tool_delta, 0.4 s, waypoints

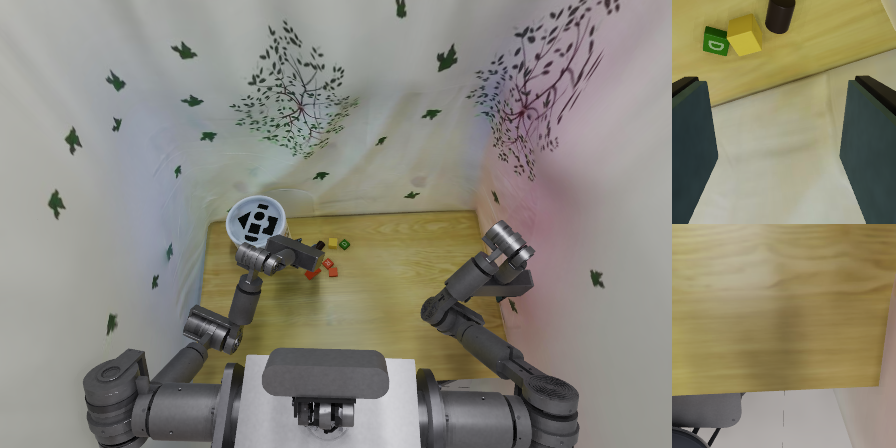R 402 1035 327, 1 100 0, 100 -1 -1, 82. L -104 1066 499, 20 81 56, -92 -3 38, 42. Camera 1266, -1 88 48, 100 1 0

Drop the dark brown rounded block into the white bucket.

R500500500500500500500 L536486586501497505505
